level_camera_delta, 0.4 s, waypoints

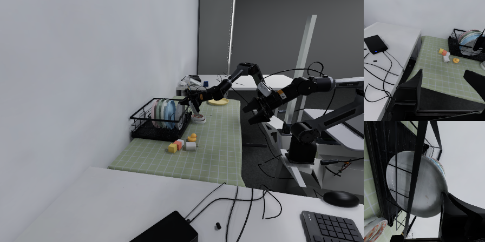R -9 381 1178, -88 36 32, -42 -90 -13, 4. L 271 312 799, -81 58 10, 6 -8 99, 99. Camera 576, 0 39 92, 100 0 0

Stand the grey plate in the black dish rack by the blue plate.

R499505497499499500496 L499500500500500499501
